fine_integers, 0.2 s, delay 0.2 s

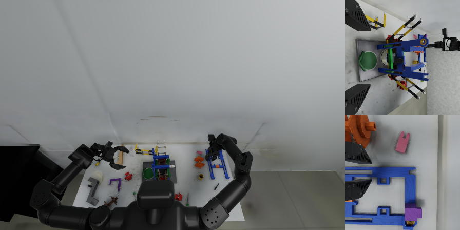R 464 -419 38, 1 0 -100, 0 -100 0, 34. L 383 224 216, -3 -82 -57, -100 4 0, 107. Camera -91 -56 1232, 67 -3 -74, -2 -100 2
46389,-41872,3756,-31409,20,-80,3382,38318,22363,21622,16048,-16712,8337,10686

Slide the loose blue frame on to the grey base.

46211,-41983,2375,-31440,55,-41,3546,38324,22356,21646,16046,-16710,8322,10598
